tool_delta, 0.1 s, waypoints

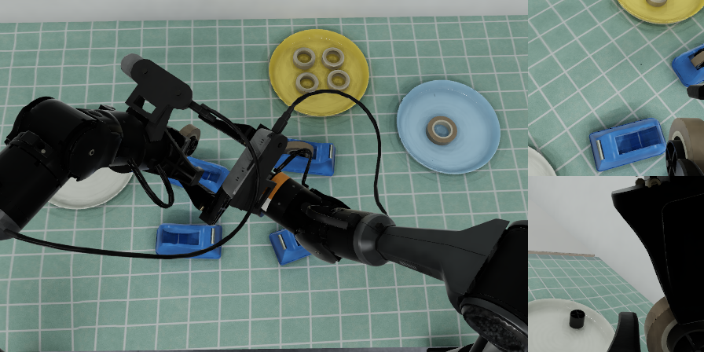R -75 649 287, -82 2 58, 54 -31 78, 72. L -96 629 286, 32 84 43, 81 -1 -58, 12. Camera 858, 3 93 36, 100 -3 0

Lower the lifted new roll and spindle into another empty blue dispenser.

R497508470501500499501 L500500500499501501489
